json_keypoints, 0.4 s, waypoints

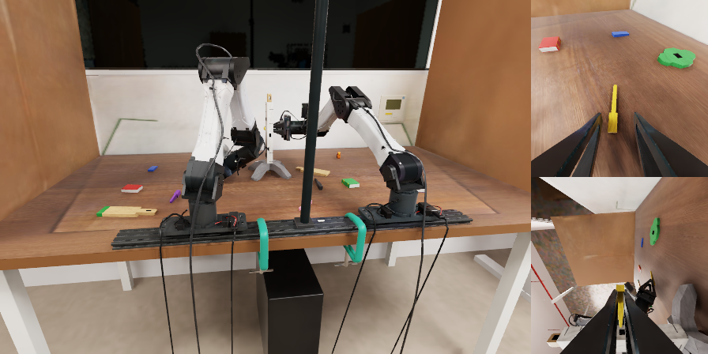R 543 28 155, -1 100 0, -5 0 -100, 9. L 380 247 27, 42 73 -53, 88 -47 5, 42. Camera -597 174 378, 93 -11 -36, -12 -99 0
{"right": {"points": [543.4, -91.8, 154.5, 543.5, 28.1, 169.5, 542.0, 28.2, 140.3]}, "left": {"points": [329.5, 158.6, 90.3, 407.6, 232.0, 28.0, 353.1, 261.3, 25.0]}}

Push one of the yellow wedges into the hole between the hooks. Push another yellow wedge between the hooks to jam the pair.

{"right": {"points": [543.4, -91.8, 154.6, 543.3, 28.1, 165.0, 542.2, 28.2, 145.0]}, "left": {"points": [326.4, 166.2, 80.5, 401.8, 238.2, 13.6, 348.5, 268.3, 14.0]}}
